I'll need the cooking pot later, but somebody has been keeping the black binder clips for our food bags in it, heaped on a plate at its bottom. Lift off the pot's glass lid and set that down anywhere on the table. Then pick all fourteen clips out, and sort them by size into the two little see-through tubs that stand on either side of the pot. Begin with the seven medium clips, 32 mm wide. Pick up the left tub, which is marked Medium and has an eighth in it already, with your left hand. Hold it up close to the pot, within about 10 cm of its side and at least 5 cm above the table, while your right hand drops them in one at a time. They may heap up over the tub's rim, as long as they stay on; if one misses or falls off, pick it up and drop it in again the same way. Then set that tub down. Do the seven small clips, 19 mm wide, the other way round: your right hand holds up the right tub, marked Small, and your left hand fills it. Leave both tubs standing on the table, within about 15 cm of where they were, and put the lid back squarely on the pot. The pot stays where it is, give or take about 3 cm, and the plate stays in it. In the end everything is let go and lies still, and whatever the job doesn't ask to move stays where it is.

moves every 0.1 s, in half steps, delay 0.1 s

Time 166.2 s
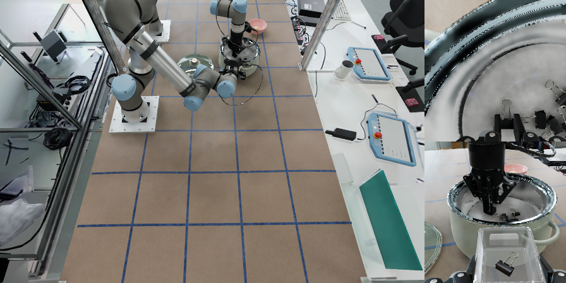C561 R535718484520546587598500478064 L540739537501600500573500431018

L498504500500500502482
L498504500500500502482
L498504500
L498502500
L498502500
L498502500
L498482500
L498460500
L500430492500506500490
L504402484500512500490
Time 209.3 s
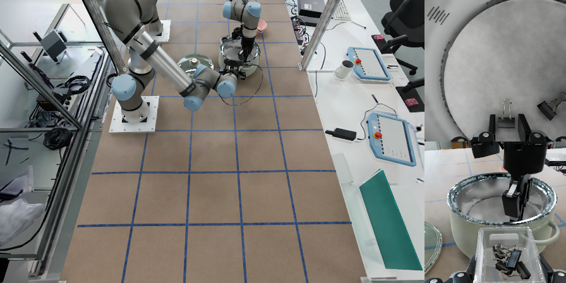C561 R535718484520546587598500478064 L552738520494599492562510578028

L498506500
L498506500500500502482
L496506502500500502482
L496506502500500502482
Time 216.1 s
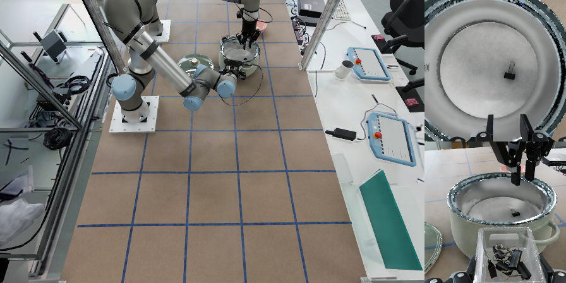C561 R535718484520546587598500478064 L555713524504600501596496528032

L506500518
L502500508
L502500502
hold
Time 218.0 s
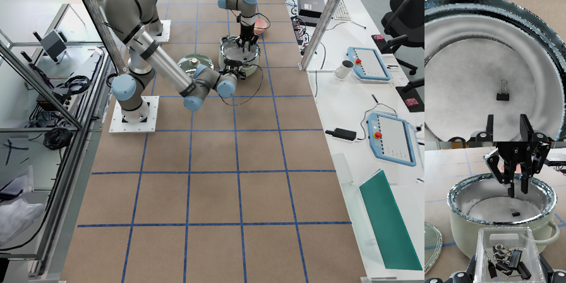C561 R535718484520546587598500478064 L556724529509600501599491515032

L500548510502508498500
L500550508502508498500
L502552506
L502552504
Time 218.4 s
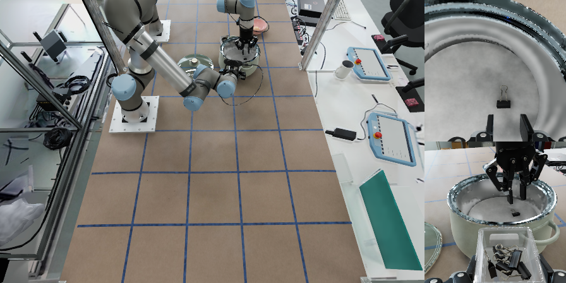C561 R535718484520546587598500478064 L556729530510599501599490511032

L502548504
L502544504
L502540502
L502536502
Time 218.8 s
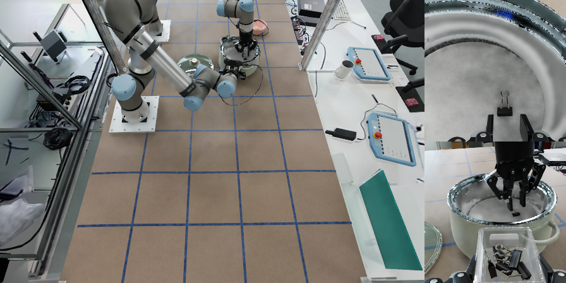C561 R535718484520546587598500478064 L556734531511599501599489510032

L502534502
L502530502
L500526502
L500520502
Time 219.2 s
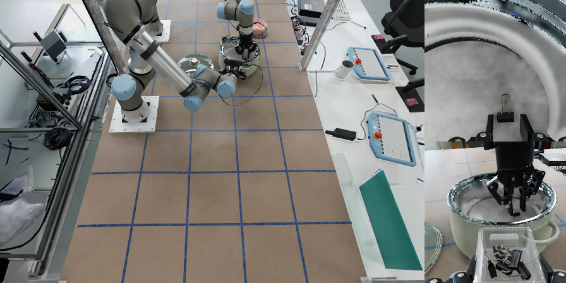C561 R535718484520546587598500478064 L557738530511599501599489510032

L500516502
L500512502
L498508502500500502468
L498508502500500502468
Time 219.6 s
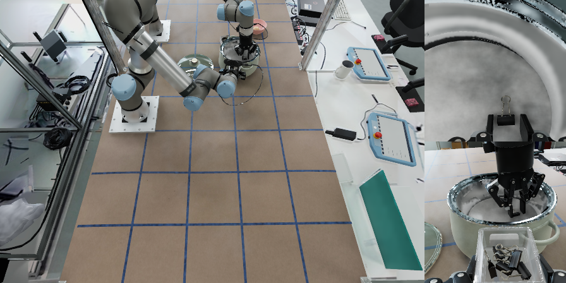C561 R535718484520546587598500478064 L557739530511599501599489510032

L498506502500500502468
L498506502
L498504502500500500482
L498504502502500500482
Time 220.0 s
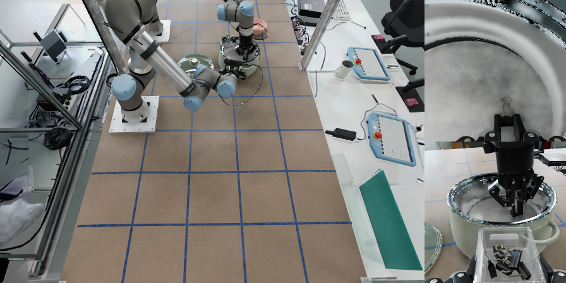C561 R535718484520546587598500478064 L557739531510599501599489510018

L498504502502500500482
L498504502
L498504502
L498504500
L498504500
L496480500
L492454500
L482420490500500504490
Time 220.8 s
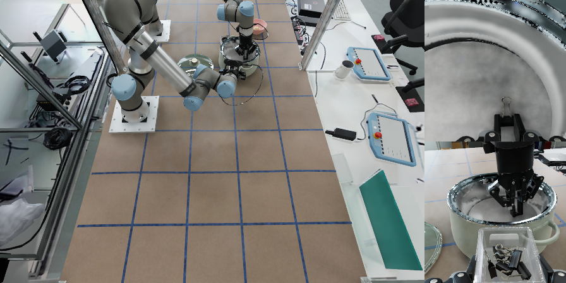C561 R535718484520546587598500478064 L557739531510599501599490509018

L473388479
L459364459498500508490
L443352443498500512490
L432346432496500514490
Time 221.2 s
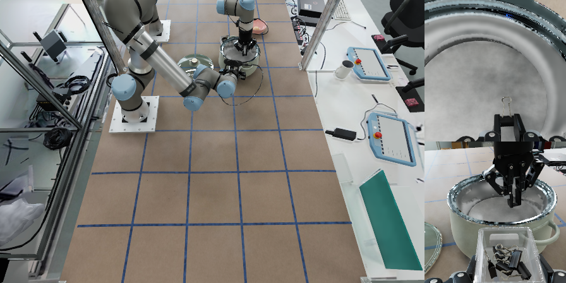C561 R535718484520546587598500478064 L553729529508600501599492509018

L443378443498500512490
L439378441498500512490
L455410457498500510490
L469436469498500506490
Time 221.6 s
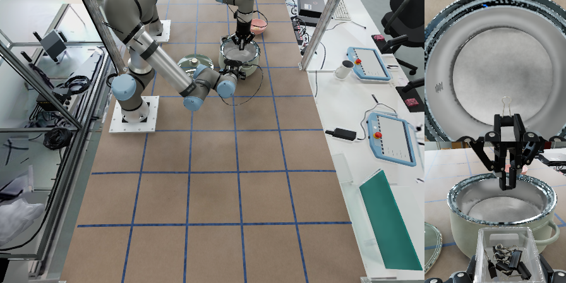C561 R535718484520546587598500478064 L546714522502600501600498509018

L482458480
L492474490
L496484494
L498488496
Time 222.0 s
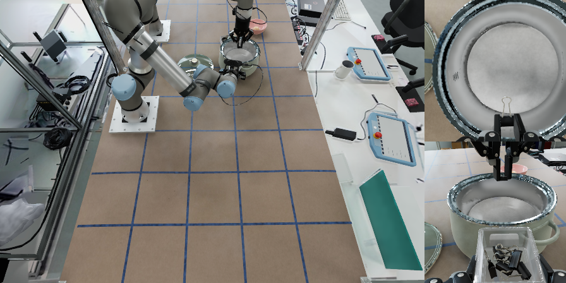C561 R535718484520546587598500478064 L543708519499600500600501509018

L500490496
L500494498
hold
hold
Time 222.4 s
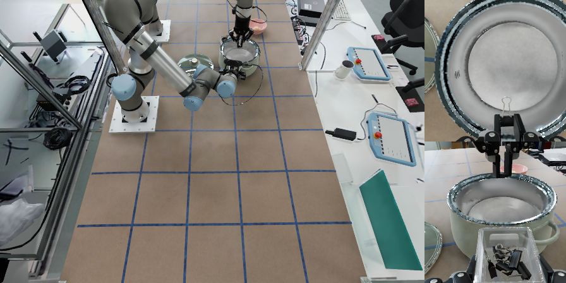C561 R535718484520546587598500478064 L543707519500600500600500509018

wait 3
L499504478
L496508418500508500490
L486516340500516500490
L471526273502524500490
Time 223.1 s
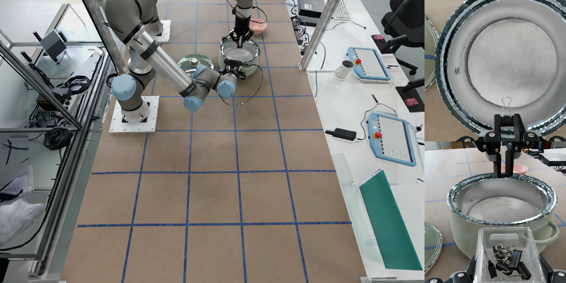C561 R535718484520546587598500478064 L543707515500600500600500509018

L454532245502528502490
L457528295502522502490
L456526335500518502490
L468520397500510500490
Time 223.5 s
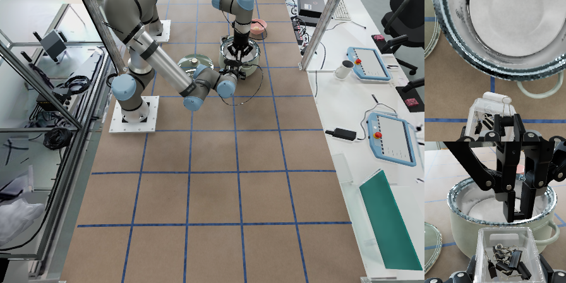C561 R535718484520546587598500478064 L540709489500600500600500499018

L479514438500506500490
L487510466
L494508484
L498506492
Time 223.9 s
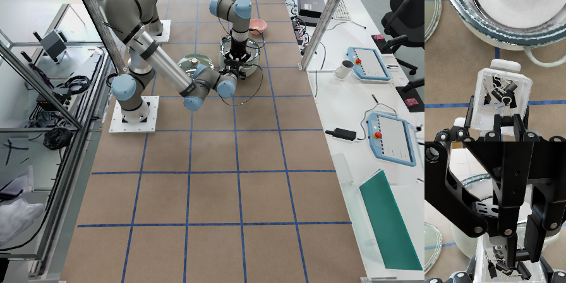C561 R535718484520546587598500478064 L536711479500600500600500495018

L500506496
L500504498
hold
hold
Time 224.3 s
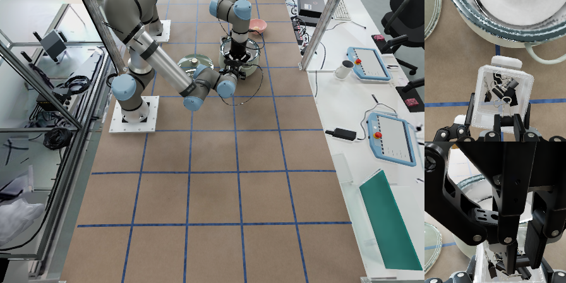C561 R535718484520546587598500478064 L536711478500600500600500495018

hold
hold
L500498502500500500514
L500498502500500500509
L500496502500500500509
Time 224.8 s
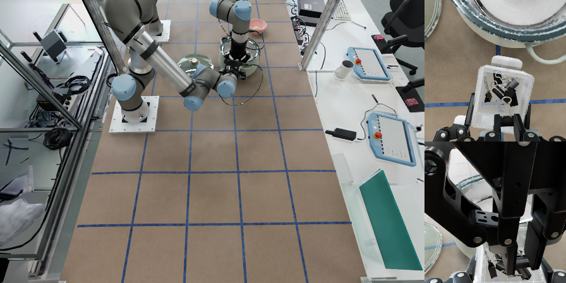C561 R535718484520546587598500478064 L536711478500600500600500495018

L500496502500500500509
L500464502
L500434500
L502416500500500500540
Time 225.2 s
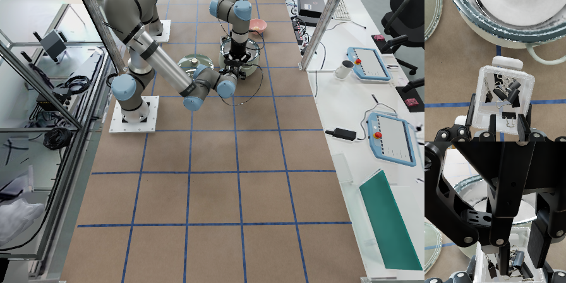C561 R535718484520546587598500478064 L536711479500600500600500495027

L502408500500500500540
L500428500500500500540
L500450500500500500540
L500472500500500500536
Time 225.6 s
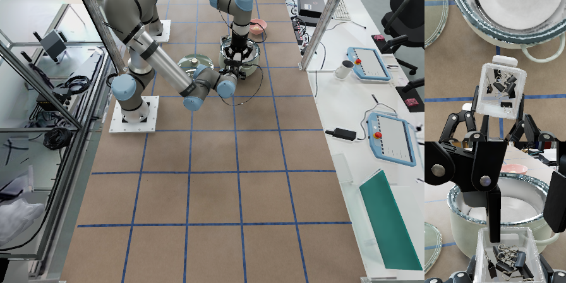C561 R535718484520546587598500478064 L536701479500600500600500495049

L500486500500500500521
L500494500500500500511
L500498498500500500511
hold
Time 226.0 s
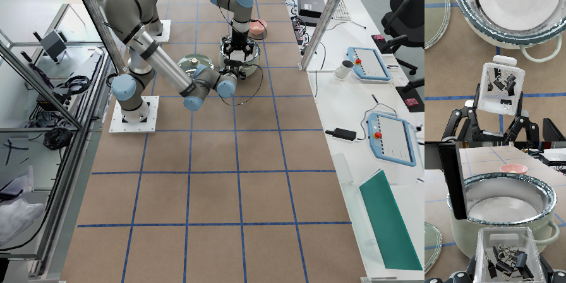C561 R535718484520546587598500478064 L536698479500600500600500495077

hold
hold
hold
hold
hold
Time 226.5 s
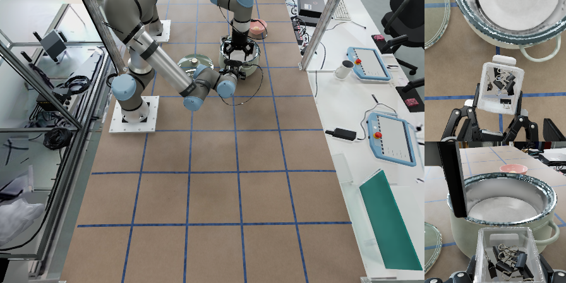C561 R535718484520546587598500478064 L536698479500600500600500495078

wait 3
R498500490
R495500478
R493500468
R493500460
R491500456
